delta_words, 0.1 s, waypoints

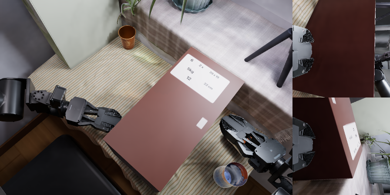R 242 614 202, -54 28 79, 84 20 51, 0. L -95 681 217, 95 24 -19, -20 -2 -98, 0. Camera 768, 0 91 41, 100 0 0

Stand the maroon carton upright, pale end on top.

R away 1 tipright 1 L right 23 away 27 tipaway 1 ccw 1
